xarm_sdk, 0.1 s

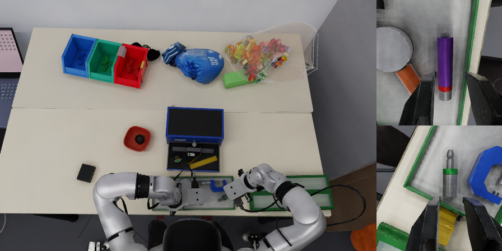R 216 -144 47, -19 37 -91, 88 48 1, 20. L 179 32 48, 2 -21 -98, -99 -10 0, 26. Camera 63 20 1018, 37 0 -93, 3 -100 2
right.set_servo_cartesian([216.2, -144.0, 47.3, 179.4, -24.8, 119.1])
right.set_gripper_position(210)
left.set_servo_cartesian([178.9, 32.1, 48.0, 179.7, -11.9, -84.1])
left.set_gripper_position(268)

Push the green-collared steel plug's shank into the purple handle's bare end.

right.set_servo_cartesian([214.1, -140.7, 36.1, 179.2, -24.6, 119.0])
right.set_gripper_position(206)
left.set_servo_cartesian([181.3, 27.9, 34.9, 180.3, -12.1, -83.8])
left.set_gripper_position(255)
